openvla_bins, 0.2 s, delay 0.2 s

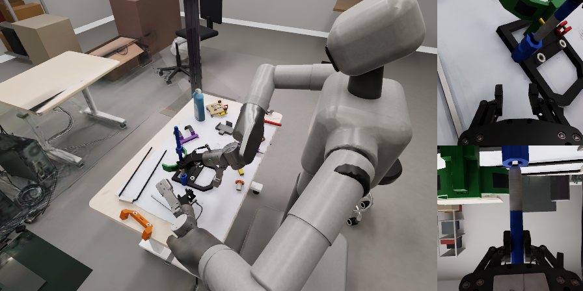R -149 64 952, -79 12 60, -41 62 -67, 14. L -138 194 933, -20 -22 96, 78 -62 2, 31. Camera 844, 0 -72 -69

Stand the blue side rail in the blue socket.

128 129 129 128 128 128 0 128 128 128 128 128 128 113
